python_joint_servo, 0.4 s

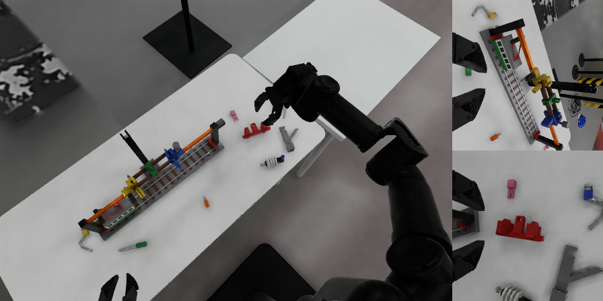R joints 149 -126 -156 -74 -166 -15 -77, 530 -444 151, 23 27 -94, -94 31 -14, 44. L joints -87 100 -109 -142 80 20 9, 405 220 267, 67 -48 -56, -58 -81 0, 21. Camera 242 6 1053, 28 -27 -92, -69 -72 0
right.servo_j([2.593, -2.195, -2.729, -1.288, -2.900, -0.266, -1.343])
right.gripper.move(0.044)
left.servo_j([-1.515, 1.751, -1.902, -2.474, 1.393, 0.358, 0.158])
left.gripper.move(0.021)

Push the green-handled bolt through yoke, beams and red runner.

right.servo_j([2.456, -2.259, -2.642, -1.028, -2.839, -0.210, -1.407])
right.gripper.move(0.045)
left.servo_j([-1.518, 1.770, -1.892, -2.469, 1.387, 0.367, 0.126])
left.gripper.move(0.022)
